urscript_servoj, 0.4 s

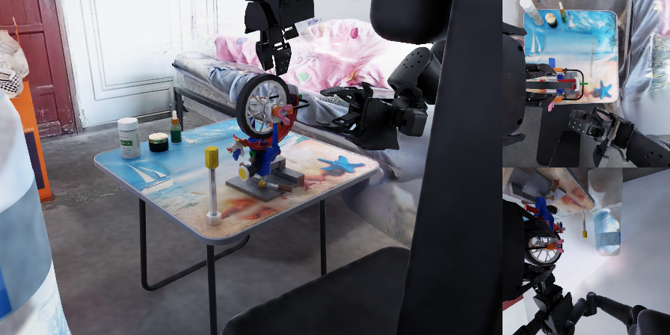R joints -41 -58 119 -109 49 13 -56, 228 -59 196, 39 91 15, -1 -15 99, 55. L joints -98 17 -104 -108 91 69 -4, 340 -21 273, 0 -16 -99, -100 3 0, 36. Camera -349 657 461, 69 -61 -40, -66 -75 0
servoj([-0.7212, -1.0073, 2.0806, -1.9060, 0.8604, 0.2282, -0.9775]) # right
rq_move(121) # right
servoj([-1.7111, 0.2939, -1.8070, -1.8931, 1.5962, 1.2042, -0.0633]) # left
rq_move(168) # left

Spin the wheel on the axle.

rq_move(119) # right
servoj([-1.6559, 0.5166, -1.8415, -2.0488, 1.4221, 1.0353, -0.1388]) # left
rq_move(166) # left
